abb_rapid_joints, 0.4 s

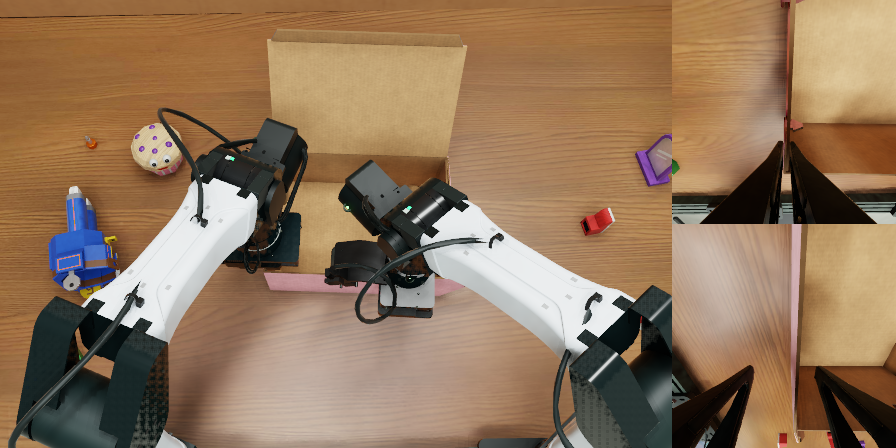R joints 40 100 70 -61 -1 -46, 236 -56 88, -2 -1 -100, 100 -9 -2, 61. L joints -23 99 71 -62 0 -20, 279 127 96, 0 0 -100, -6 -100 0, 5. Camera 23 42 902, 35 -1 -94, -3 -100 0
T_ROB_R: MoveAbsJ [40.0,100.4,70.3,-61.3,-0.7,-46.1], vmax, fine, tool0;
T_ROB_R: g_MoveTo 61.3;
T_ROB_L: MoveAbsJ [-23.2,99.2,70.5,-61.8,0.0,-19.9], vmax, fine, tool0;
T_ROB_L: g_MoveTo 4.9;

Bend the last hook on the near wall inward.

T_ROB_R: MoveAbsJ [40.2,98.6,78.7,-70.2,-0.4,-45.9], vmax, fine, tool0;
T_ROB_R: g_MoveTo 61.7;
T_ROB_L: MoveAbsJ [-23.2,99.2,70.6,-61.8,0.0,-19.8], vmax, fine, tool0;
T_ROB_L: g_MoveTo 0.2;
